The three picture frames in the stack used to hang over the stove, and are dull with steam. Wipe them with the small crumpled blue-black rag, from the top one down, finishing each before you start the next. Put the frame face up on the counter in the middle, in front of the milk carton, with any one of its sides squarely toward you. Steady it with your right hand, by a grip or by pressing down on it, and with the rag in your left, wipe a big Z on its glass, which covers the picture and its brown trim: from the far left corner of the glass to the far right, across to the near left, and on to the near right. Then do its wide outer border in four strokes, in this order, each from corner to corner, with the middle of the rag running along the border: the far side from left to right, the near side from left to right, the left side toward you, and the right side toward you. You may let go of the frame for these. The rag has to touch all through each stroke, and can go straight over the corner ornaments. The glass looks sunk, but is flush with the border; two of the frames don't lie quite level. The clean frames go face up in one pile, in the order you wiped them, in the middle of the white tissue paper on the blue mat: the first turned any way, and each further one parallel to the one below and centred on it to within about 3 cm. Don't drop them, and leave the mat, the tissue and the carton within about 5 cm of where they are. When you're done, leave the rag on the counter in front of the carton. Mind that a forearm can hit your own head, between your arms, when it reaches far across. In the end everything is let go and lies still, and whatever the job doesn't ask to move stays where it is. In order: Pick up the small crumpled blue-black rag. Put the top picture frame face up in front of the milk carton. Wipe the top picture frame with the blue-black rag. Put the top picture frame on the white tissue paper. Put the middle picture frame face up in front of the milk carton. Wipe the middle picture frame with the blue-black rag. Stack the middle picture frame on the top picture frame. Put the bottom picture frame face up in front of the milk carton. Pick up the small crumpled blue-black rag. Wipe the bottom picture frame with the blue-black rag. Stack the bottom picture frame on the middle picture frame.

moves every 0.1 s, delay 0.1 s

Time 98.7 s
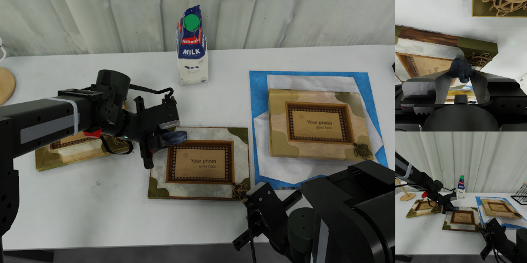C564 R521670296448547571419501441000 L482667327561578512479502598028

R504513494494502498500 L498507496499500502490
R504513494494501498500 L496509495498500503490
R504512494494501498500 L496509495498500503490
R504512494494501498500 L496509495498500503490
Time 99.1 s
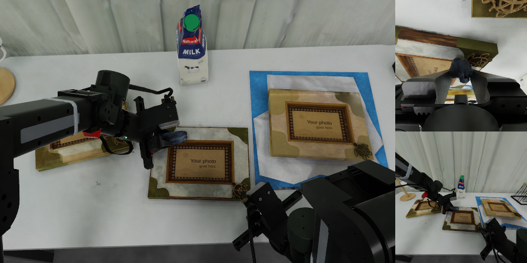C564 R521670296448547571419500441000 L482667327562578512480502598028

R504512494495502498500 L496509495498500503490
R504512494495502498500 L496508495498500503490
R504512494495502498500 L496508494498500503490
R504512494495501498500 L496508494498500503490
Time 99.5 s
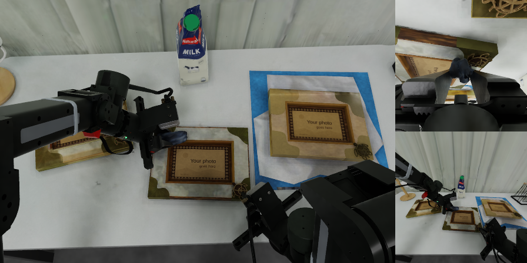C564 R521670296448547571419501441000 L482667327562578512480502598028

R504512494495501498500 L496508495498500503490
R504512494494501498500 L496508495498500503490
R504512494494501498500 L496508494498500503490
R504512494494501498500 L511509492497501502490
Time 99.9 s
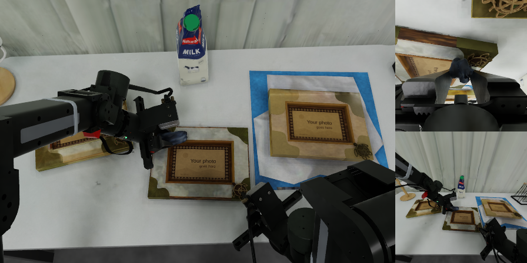C564 R521670296448547571419501441000 L482667327562578512480502598028

R504512494495502498500 L526509489497501501490
R504512494495502498500 L534510487497502501490
R504512494495502498500 L538510485496502501490
R504512494495501498500 L538510486495501501490
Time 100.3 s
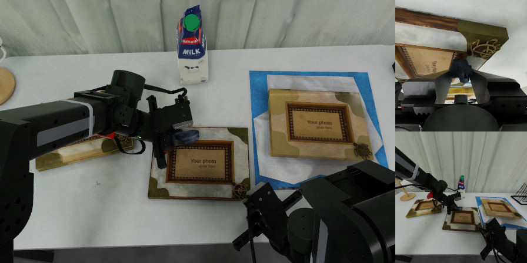C564 R521670296448547571419501441000 L492667327562577512481500598028

R504512494494501498500 L528510487495500502490
R504512494494501498500 L529510486496500502490
R504512494494501498500 L531510487496500502490
R504512494495501498500 L528510487496501502490
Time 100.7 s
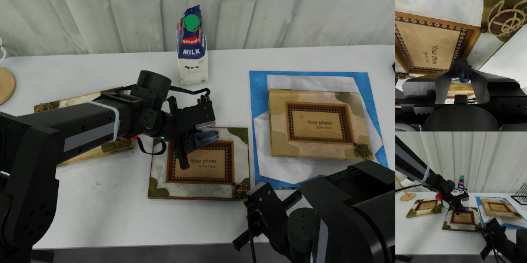C564 R521670296448547571419500441000 L504667327562577513480500598028

R504512494495501498500 L529510486495501502490
R504512494495501498500 L531510488495500502490
R504512494495501497500 L526510488496500503490
R504512494495501497500 L519510487496501503490
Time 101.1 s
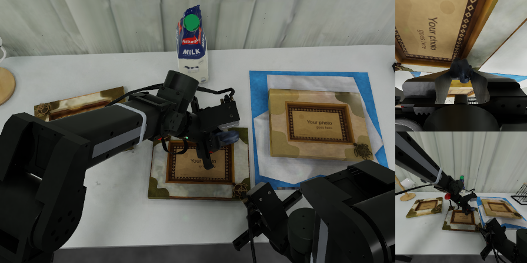C564 R521670296448547571419500441000 L514667326562577512481500598028

R504512494494502498500 L513510489496500502490
R504511494494501498500 L497510490496499503490
R503511494495501498500 L484510489497498505490
R503511494495501498500 L470510482496499505490
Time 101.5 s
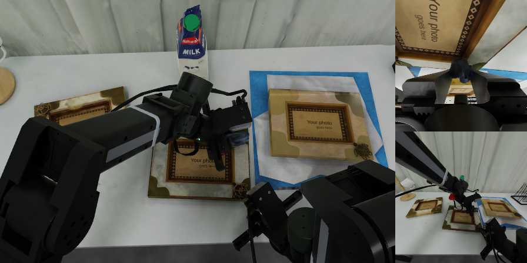C564 R521670296448547571419500441000 L518667325562577513480500598028

R504511494495501498500 L461511476496499505490
R504512494495501498500 L461511478497499504490
R504512494495501498500 L461510478497499505490
R504512494495501498500 L460511476497499505490
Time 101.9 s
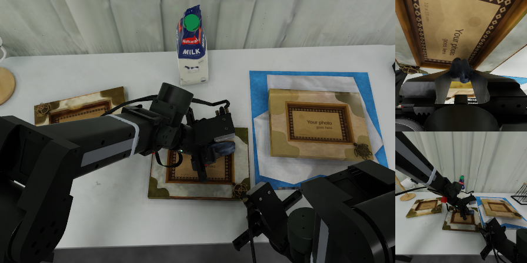C564 R521670296448547571419500441000 L507667318563577512480501598028

R504512494495501498500 L461511477497499505490
R504512494495501498500 L461510477497499505490
R504512494495501498500 L459511475497499506490
R504512494494501497500 L461510476497499506490
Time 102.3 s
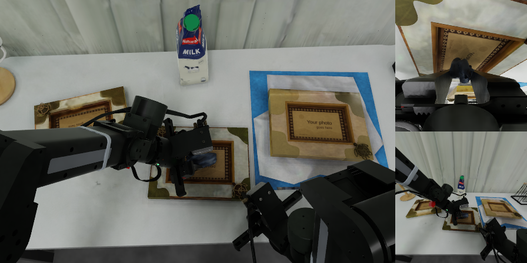C564 R521670296448547571419500441000 L496667311562577512480501598028

R504512494494501497500 L461510476497499506490
R504512494494502498500 L459510474496499506490
R504512494495502498500 L461510476496499506490
R504512494495501498500 L468510480497500505490
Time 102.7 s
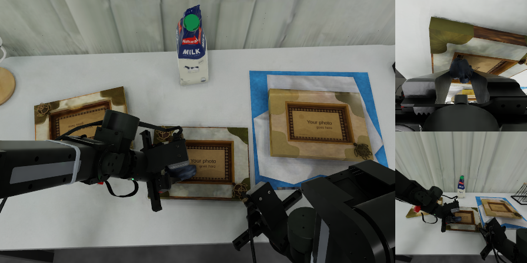C564 R521670296448547571419500441000 L485667304562577512479501598028

R504512494495501498500 L474510482497500506490
R504512494495501498500 L492509486497500503490
R504512494495501498500 L508509490497501501490
R504512494495501498500 L523508491496501501490
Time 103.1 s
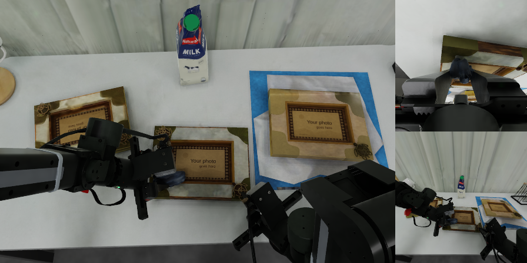C564 R521670296448547571419500441000 L482667302563577513480501598028

R504512494495501497500 L536508490497502502490
R504512494495501497500 L537509487496501503490
R504512494494502498500 L534509487496500503490
R504512494494502498500 L534509487496499503490
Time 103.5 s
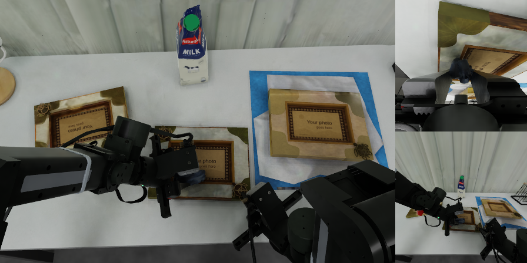C564 R521670296448547571419500441000 L494667303563577513481499598028

R504512494495501497500 L534509487496500503490
R504512494495501498500 L534508487495500503490
R504512494495501498500 L534508487495500503490
R504512494495501498500 L533509487495500503490
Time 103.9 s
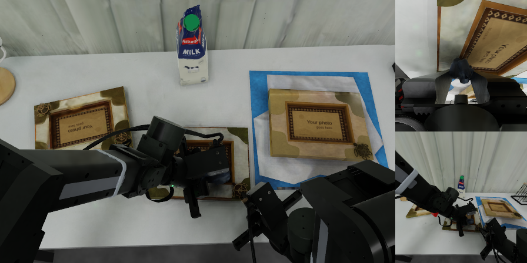C564 R521670296448547571419500441000 L510667303562577513481499598028

R504512494495501498500 L524509487496500502490
R504512494494501498500 L515508488496500502490
R504511494494501498500 L505497494498500502490
R503511494495501498500 L499486498499500501490
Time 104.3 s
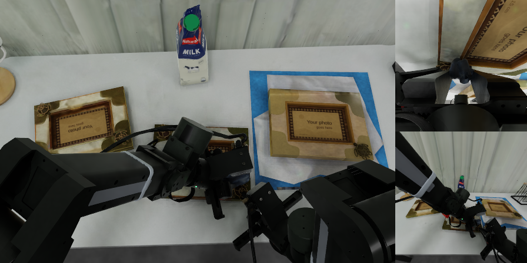C564 R522670296448547571419500441000 L517667302562577512481500598028

R503511494495501498500 L485484508
R504511494495501498500 L476486520
R504512494495501497500 L472491522
R504512494495501497500 L473494520
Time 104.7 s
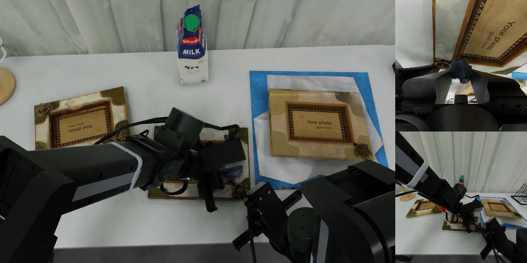C564 R521670296448547571419500441000 L511664306561578512479501598028

R504512494495502498500 L474494519
R504512494495502498500 L475496518
R504512494495501498500 L474499517
R504512494494501498500 L473499519
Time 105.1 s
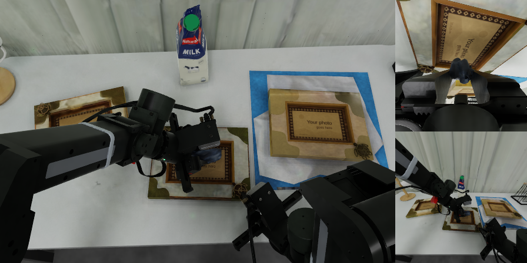C564 R521670296448547571419500441000 L499663315561578513479501598028

R504512494494501498500 L475498517
R504512494495501497500 L474499517
R504512494495501497500 L473499518
R504512494495501498500 L475499516
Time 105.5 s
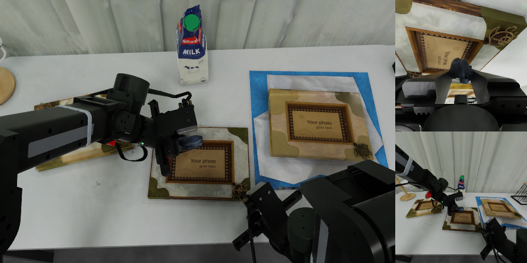C564 R521670296448547571419500441000 L490663323561578513479501598028

R504512494495502498500 L475501516
R504512494495501498500 L475504517
R504512494495501497500 L476505516
R504512494494501498500 L485509507
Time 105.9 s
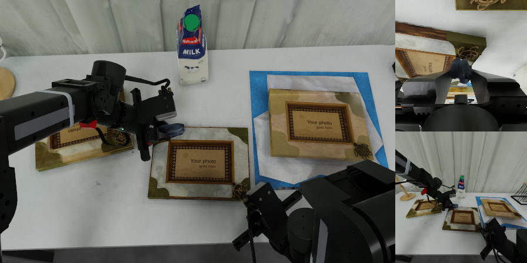C564 R521670296448547571419500441000 L478665332561578513479501598028

R504512494494501498500 L496513498498502499490
R504512494494501498500 L500513493498501501490
R504512494495501497500 L498510493498500502490
R504512494495501497500 L513510491497501502490
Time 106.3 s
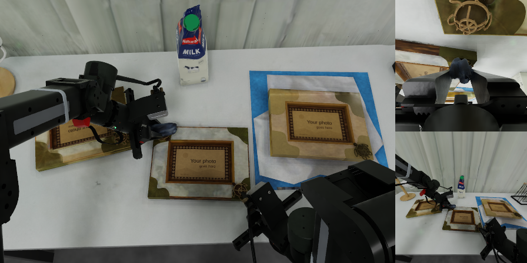C564 R521670296448547571419500441000 L476667332561578512479501598028

R504512494495502498500 L527509489497501501490
R504512494495502498500 L539509487497502500490
R504512494495501498500 L542509485496502500490
R504512494494501498500 L540509486495501501490
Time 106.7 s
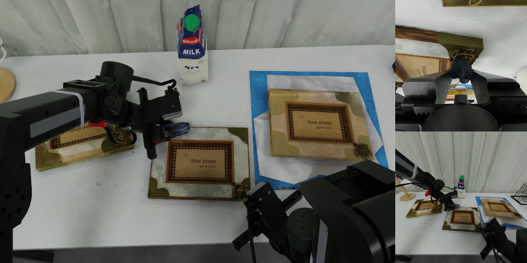C564 R521670296448547571419500441000 L487667332562578512481500598028

R504512494494501498500 L539509487495500501490
R504512494494501497500 L539509487496500501490
R504512494495501497500 L539509488496500502490
R504512494495501498500 L538509489496500502490
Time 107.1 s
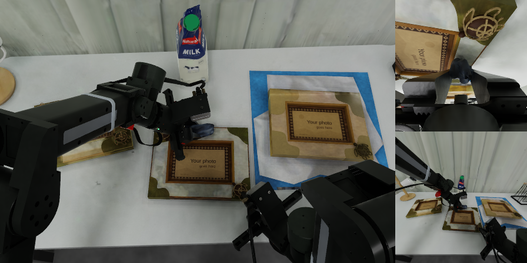C564 R521670296448547571419500441000 L502667332562577512481500598028

R504512494495502498500 L538509488496500502490
R504512494495502498500 L538509488496500502490
R504512494495501497500 L537509488496501502490
R504512494495501498500 L522509489496501502490
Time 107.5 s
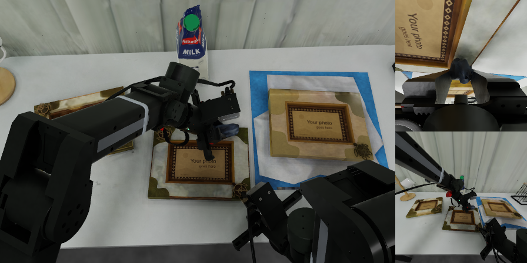C564 R521670296448547571419500441000 L515667331562578512481500598028

R504512494495501498500 L517509490496500502490
R504511494495501498500 L516509491496499502490
R503511494495501498500 L517509491497500502490
R501497498498501499500 L508495495499500501490
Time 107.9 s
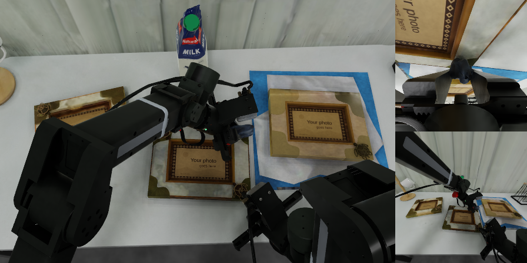C564 R522670296448547571419500441000 L523668331562578511481501598028

R499483502501500500500 L498482501500500500490
R499484503 L495483502
R498489504503500501500 L497489503
R499494503 L499495501
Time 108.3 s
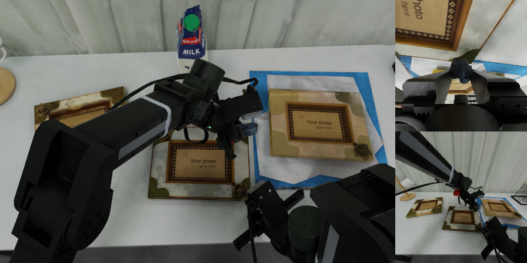C564 R522668296449550570419500442000 L523664330561578511480501598028

R499493503503500502500 L500497500
R498493504503499502500 L500497500
R498493504503500502500 L500497500
R498494503 L500497500
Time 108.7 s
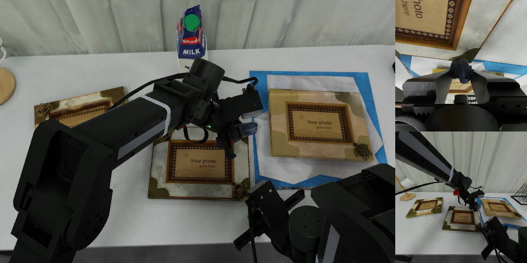C564 R522667296449549571419500442000 L523664330561578511480502598028

R498496501 L500497500
R499498501 L500498500
hold
hold
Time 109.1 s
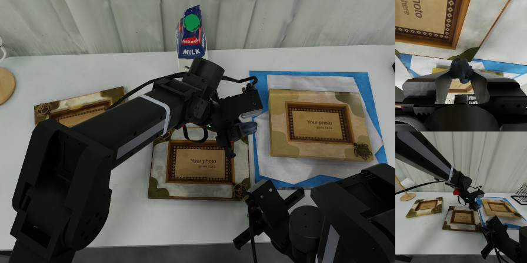C564 R522666296449547572419500442000 L523664331561578511480501598028

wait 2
R508495498500500500514 L488499492
R516491496500500500510 L475498483
R518490496500500499507 L474496485
R518492495500499499510 L474497487
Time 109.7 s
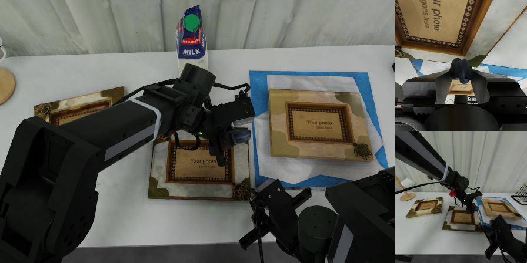C564 R526663296449547572418499443011 L516663325561578510481503598028

R519491494500498499510 L472499484
R518492495500499499507 L476499484
R517492495500499499512 L475499485
R518492493499499499511 L473499483
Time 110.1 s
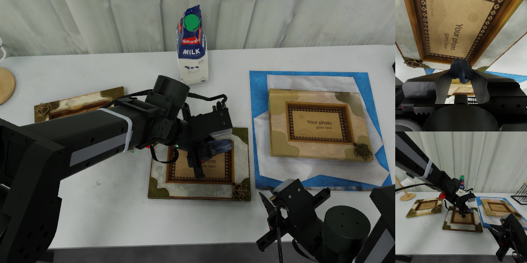C564 R533659294449546572418500442025 L506663318561578510480502598028

R517492494499499499506 L474499484
R516492494499498499512 L474499485
R517492493499498499512 L473499482
R516493493499499499507 L475500484
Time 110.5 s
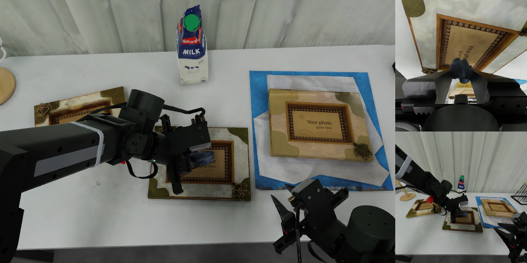C564 R539655293449546573418500442038 L496663311562578510480502598028

R509498495 L474500484
R502502497 L472500482
R500502498 L475499483
L474502483
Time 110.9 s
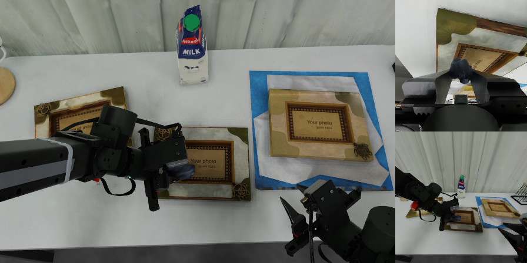C564 R543654292449547572418500442042 L484663303562578511480502598028

L473506481
L474507482
L485510490
L495513496501500501490
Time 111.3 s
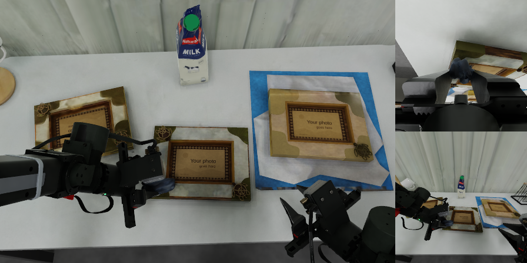C564 R543654292449547572419500442042 L475665297562578511480502598028

L497513497499500503490
L494512495498499505490
L510508495498500503490
L525507494498500501490
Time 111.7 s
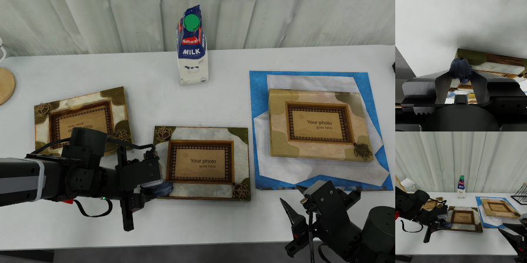C564 R543654292449547572419500442042 L475667297561578511480502598027

L534507492498501500490
L535507491497500501490
L535507492497499502490
L536507492497498502490
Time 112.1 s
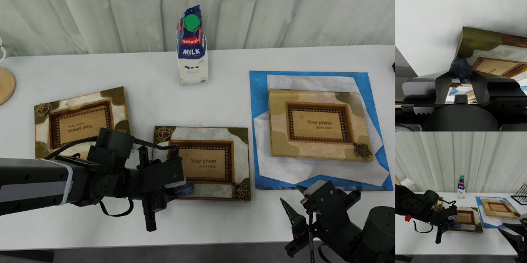C564 R543654292449547572419500442042 L490667296563577510483501598027

L535507492497498503490
L535507493497498503490
L534507493498498503490
L534507494498498503490
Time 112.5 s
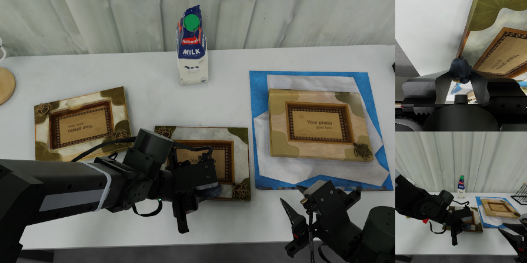C564 R543654292449547572419500442042 L505667295563577510483502598027

L535507494498498503490
L534507494498498503490
L530507494498498503490
L527507495498499503490
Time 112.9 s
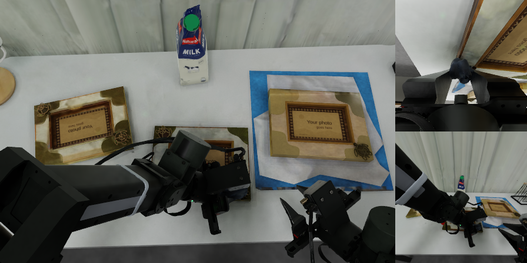C564 R543654292449547572419500442042 L517667295563577510482502598027

L514497500500498502490
L502486505501498500490
L485485516
L475489524
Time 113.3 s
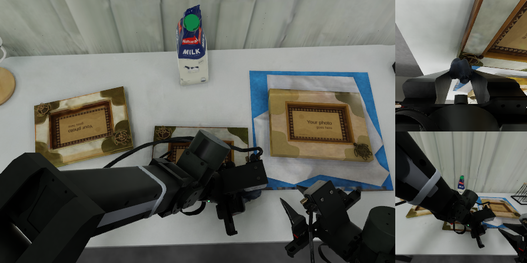C564 R543654292449547572419500442042 L522665295562577510482502598027

L473496522
L474498520
L475498520
L477499519
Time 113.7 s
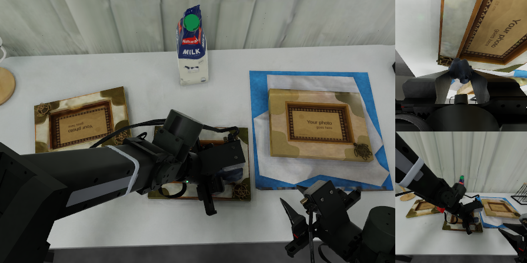C564 R543654292449547572419500442042 L511662305563577511480502598027

L475502520
L474504520
L476503518
L474503519
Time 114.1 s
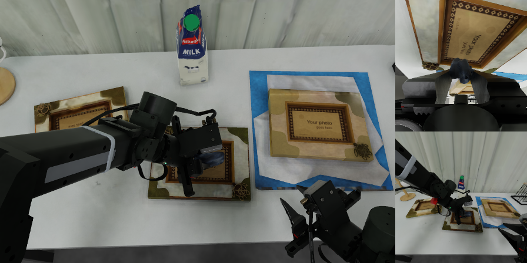C564 R543654292449547572419500442042 L502662313563577512480501598027

L474503519
L476503517
L475503518
L474503518
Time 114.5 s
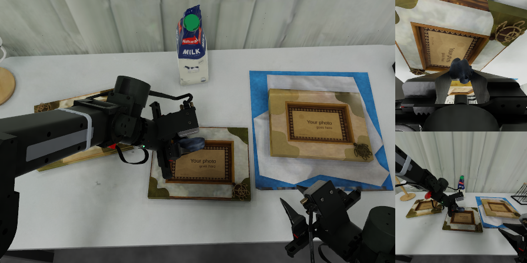C564 R543654292449547572419500442042 L492662321563577512480501598027

L476503516
L475507517
L475510518
L476510516
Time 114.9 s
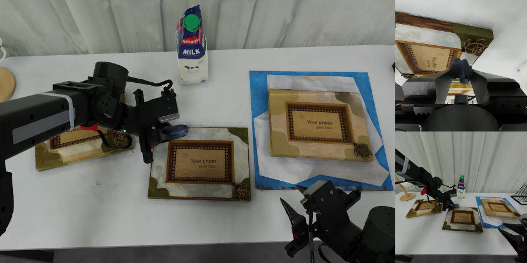C564 R543654292449547572419500442042 L482662329563577512480501598027

L486513506498500501490
L495517498
L500518494498501503490
L497516494497500504490
